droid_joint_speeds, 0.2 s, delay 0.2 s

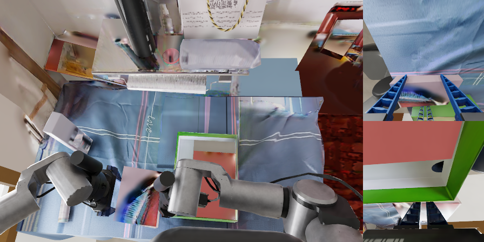R joints -53 -15 71 -89 -46 69 86, 248 129 52, 2 32 -95, -100 6 1, 11. L joints -21 70 -46 -114 63 65 -41, 253 278 58, -1 -10 -100, 100 -4 -1, 86. Camera 144 -11 935, 39 10 -92, 5 -100 -8

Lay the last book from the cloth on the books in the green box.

[-0.10, -0.37, -0.17, -0.45, -0.26, 0.32, 0.00, 0.89, -0.34, -0.19, 0.00, -0.28, -0.03, 0.42, -0.49, 0.15]
